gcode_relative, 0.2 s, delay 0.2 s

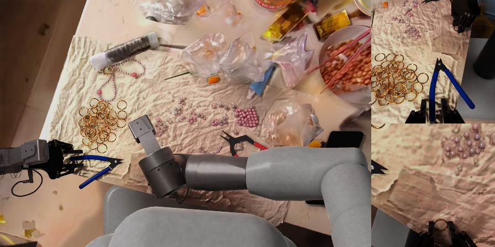R 194 42 13, 0 1 -100, 42 -91 0, 22. L 251 257 18, 7 -82 -57, -100 -9 0, 24. Camera 102 3 1277, 18 0 -98, -2 -100 0

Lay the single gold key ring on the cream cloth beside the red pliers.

T1 G91 G1 X-0.2 Y-1.1 Z9.0 A0.1 B0.0 C0.0 S15.1
T2 G91 G1 X0.0 Y0.0 Z0.0 A0.0 B0.0 C0.0 S24.5
